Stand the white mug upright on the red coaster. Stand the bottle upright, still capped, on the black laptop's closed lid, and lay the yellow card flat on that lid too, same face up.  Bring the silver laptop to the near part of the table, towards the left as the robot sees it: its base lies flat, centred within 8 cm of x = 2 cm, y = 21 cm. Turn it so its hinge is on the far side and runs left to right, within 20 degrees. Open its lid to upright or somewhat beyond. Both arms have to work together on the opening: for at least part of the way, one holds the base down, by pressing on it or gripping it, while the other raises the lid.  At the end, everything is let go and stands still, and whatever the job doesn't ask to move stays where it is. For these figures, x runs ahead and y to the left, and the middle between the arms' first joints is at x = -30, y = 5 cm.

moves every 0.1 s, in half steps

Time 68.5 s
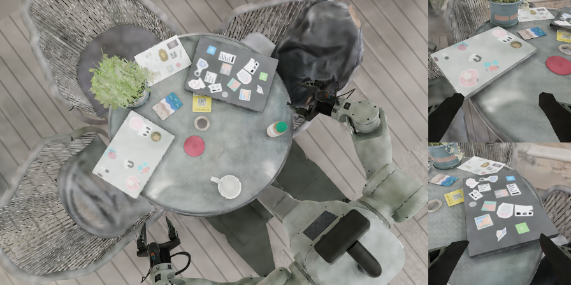C587 R571762309430558541551502586082e648747213 L446762193474560576595501532083e536750132

L505504514
L511510529500502500500
L524520563499506499500e504496490
L532528586499508499500e503496489
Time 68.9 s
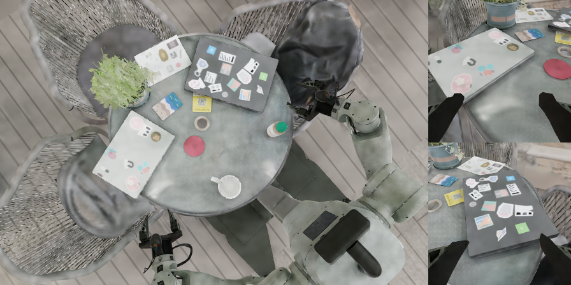C587 R571762309430558541551502586082e648747213 L447764199474560576595501531083e537750132

L546538600496512499500
L547538610497512500500
L547534618499512499500
L547534618499512499500
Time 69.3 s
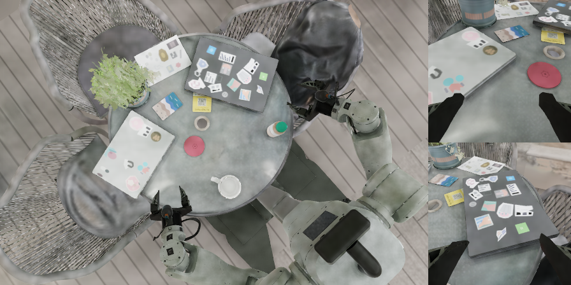C587 R571762309430558541551502586082e648747213 L456772220481563576597501524083e537752137

L547534618500512500500
L547534618499512499500
L547534618499512499500
L546532620499512499500
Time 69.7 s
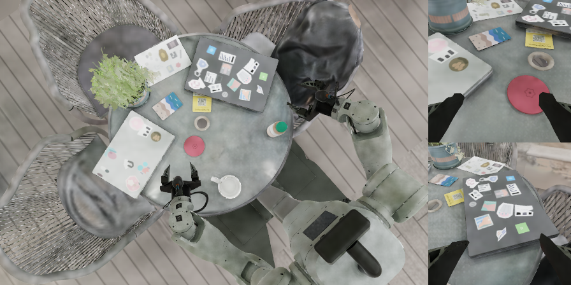C587 R571762309430558541551502586082e648747213 L466781247488564576599502515083e536755149

L546534620500512497500
L546532620500510500500
L546532620499510499500
L549532620499512499500
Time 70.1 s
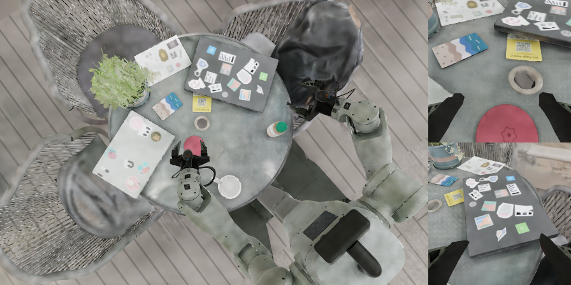C587 R571762309430558541551502586082e648747213 L476789270494566575600501508083e534755163

L544530621500512500500
L547530621499512499500
L543528611499510499500
L538524603500510500500
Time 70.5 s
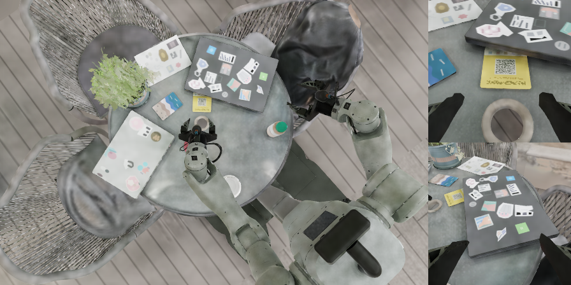C587 R571762309430558541551502586082e648747213 L483796290499567575600500501083e532753178

L528516573500508500500
L519508548
L507502524
L504500510
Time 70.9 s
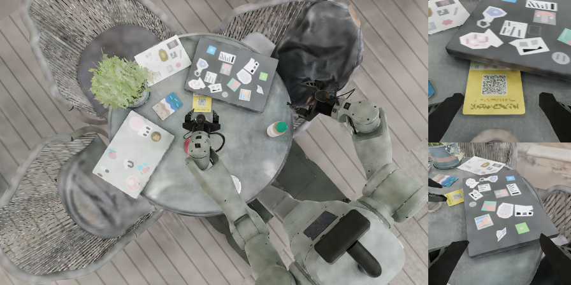C587 R571762309430558541551502586082e648747213 L487798301502567574600500498083e531750186

hold
hold
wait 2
L501510510
L502522520499500504500
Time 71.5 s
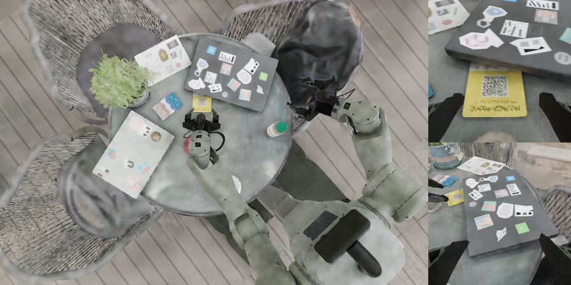C587 R571762309430558541551502586082e648747213 L487800302501567574600501498083e531749187

L504532524500498506500
L505534528501498507500
L505528517
L504518507
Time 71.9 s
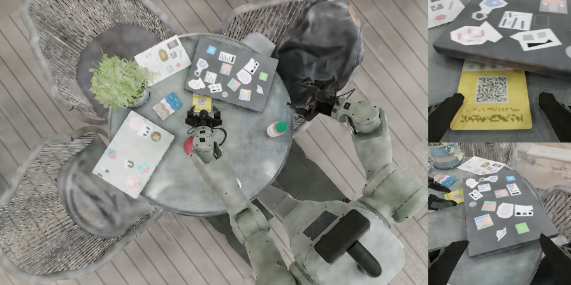C587 R571762309430558541551502586082e648747213 L488806306498567574600505499083e531748191

L499514501
L499514499
L494510500
L492506500
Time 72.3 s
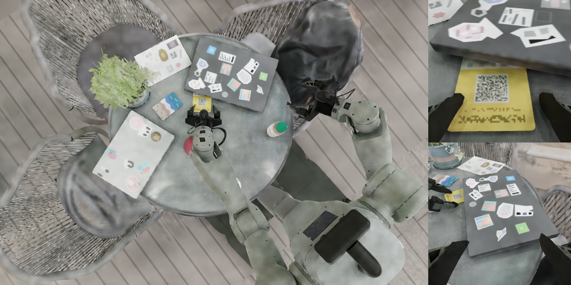C587 R571762309430558541551502586082e648747213 L488808307498566575600505498083e530747192

L486506497
L485506495
L486506494497500497500
L489508494e482496498
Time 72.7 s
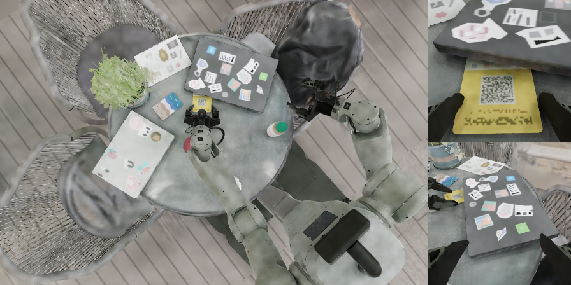C587 R571762309430558541551502586082e648747213 L486808307499566575600504498083e529747193

L492508494499498496500
L494510494499500496500
L497510494
L496510493497498494500
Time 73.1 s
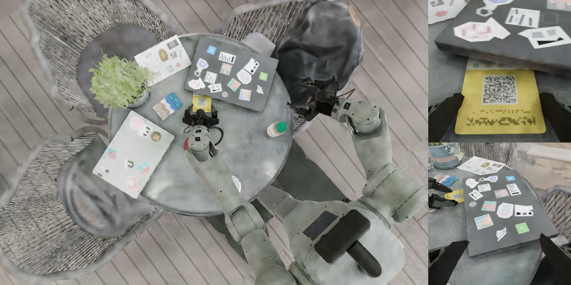C587 R571762309430558541551502586082e648747213 L486808308501566575600501498083e527746193

L497510491
L496510493
L499508493499500499489
L499508493497500500489
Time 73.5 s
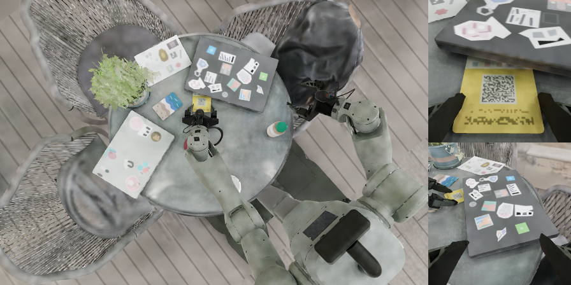C587 R571762309430558541551502586082e648747213 L486808308501566575600500498079e526746193

L496508493497500500493
L497508494497500500494
L497508494500500500494
L500508494500500500504
L500508494497498500490
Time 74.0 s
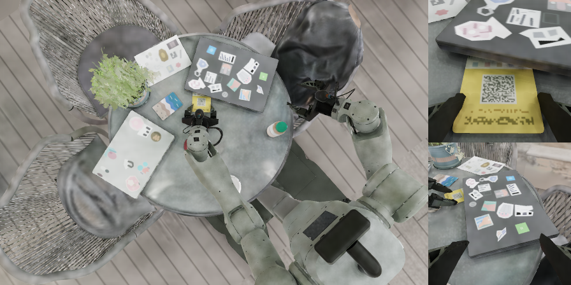C587 R571762309430558541551502586082e648747213 L485808307501566575600500498079e526746193

L500508494
L500508494497500500504
L500508494
L500508494
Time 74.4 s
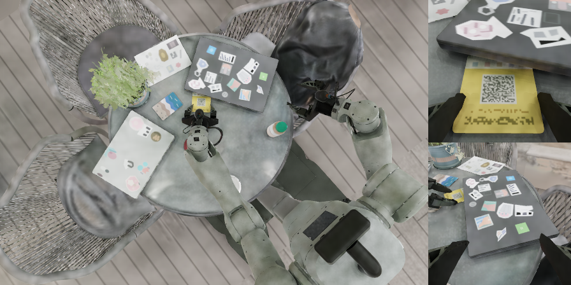C587 R571762309430558541551502586082e648747213 L485808307501566575600500498079e526746193

L500508494
L500508494
L500508494
L500508494
L500508494
L500508494
L500508494
L499498490
L496488484
L493484473
L491480467
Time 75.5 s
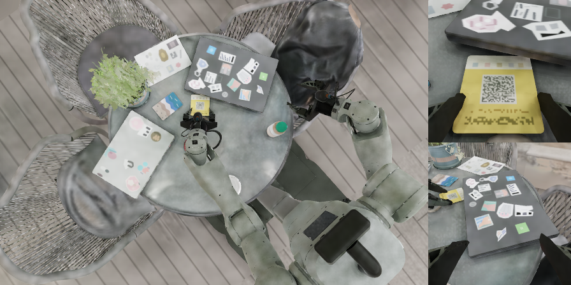C587 R571762309430558541551502586082e648747213 L484807302501568573600500499079e527748189

L488474462
L489466460
L496440479
L503416497
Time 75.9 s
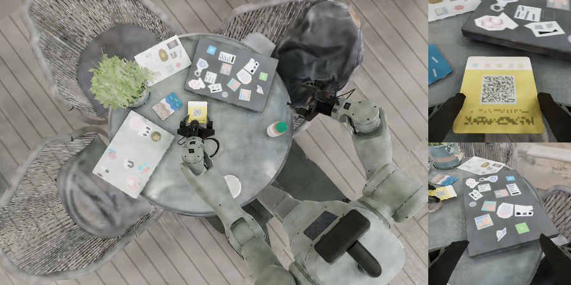C587 R571762309430558541551502586082e648747213 L482799295501569573600499500079e528750183

L535424539506502503500
L561450566506504503500
L590472588504506499500
L593480594504506499500
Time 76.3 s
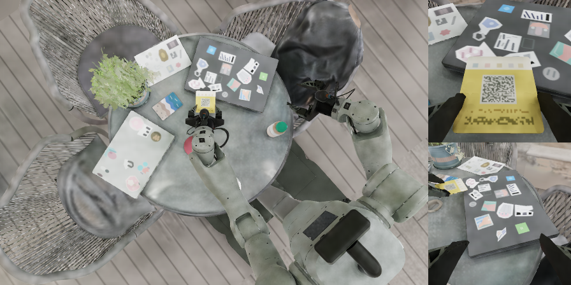C587 R571762309430558541551502586082e648747213 L493793306501568573600500499079e532749189

L598484597504506499500
L596482597504506499500
L585490585504506499500
L571498574
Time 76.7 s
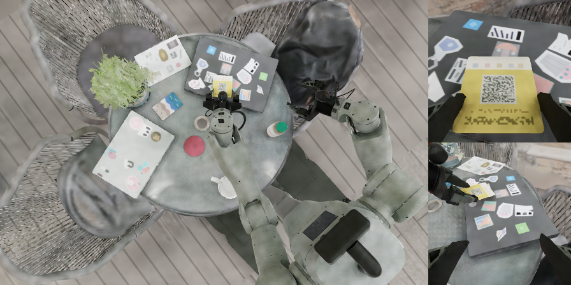C587 R571762309430558541551502586082e648747213 L509794322503568573600500496079e537744200

L543518545
L522530523e484488512
L504526507e477496502
L499514504
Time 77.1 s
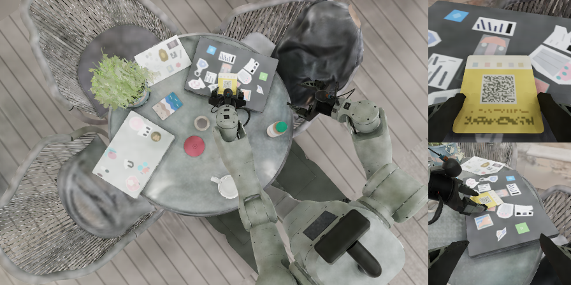C587 R571762309430558541551502586082e648747213 L513801325504568574600499496079e537741203

L500504508
L503504509
L503502506
L504502501
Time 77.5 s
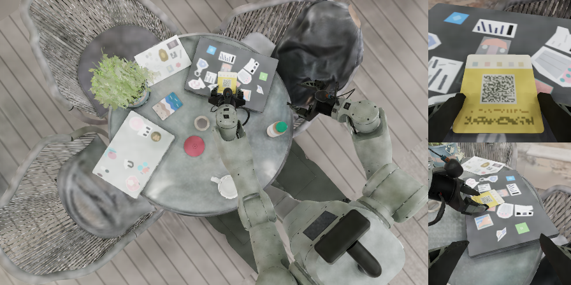C587 R571762309430558541551502586082e648747213 L513801327503566575600500495079e536741204

L503502500
L503502500
L503502500
L503502500
L503502500
L503502500
L503502500
L503502500
L503502500
L503502500
L503502500
L503502500500500500514
L503502500
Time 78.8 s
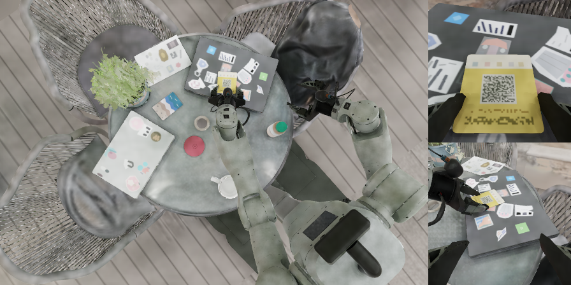C587 R571762309430558541551502586082e648747213 L513801327503566575600500496080e536741204

L503502500
L506502500
L506502500
L506502500
L506488494
L504472490
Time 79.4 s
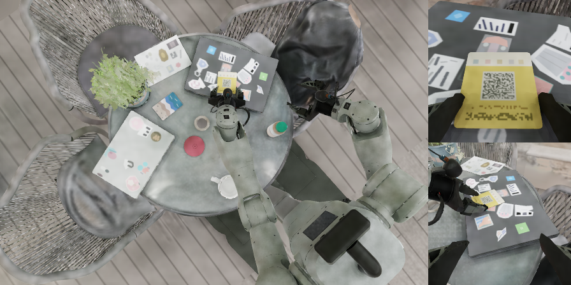C587 R571762309430558541551502586082e648747213 L513801326503567574600500496081e536741203

L496452484
L485438481503498500500
L460438458501496501500
L443436441501494501500e469528444
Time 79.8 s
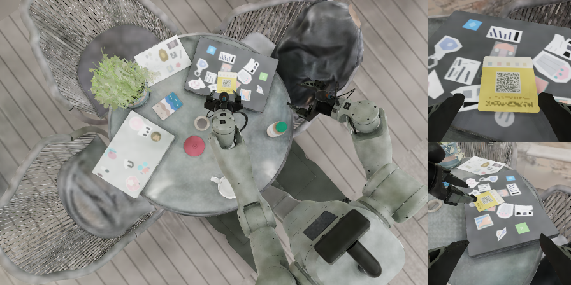C587 R571762309430558541551502586082e648747213 L507791318501568573600499499081e536746196

L424462424500486500484e473530437
L420484416499484501484
L420504408497482500475
L417508408497480500482
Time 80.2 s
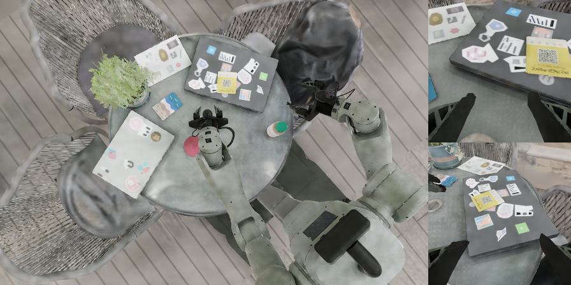C587 R571762309430558541551502586082e648747213 L490789299492570571599500512055e532751183

L418514406496480499475
L418512406499482499483
L417510408499482499475e506510461
L416512406497480500483e509508469
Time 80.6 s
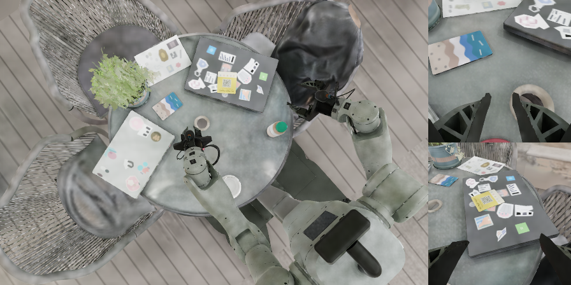C587 R571762309430558541551502586082e648747213 L472793279482573566597500526024e531754173

L424508418499482499481
L432508424499484499488
L449502447500488500487
L468498467500494500493
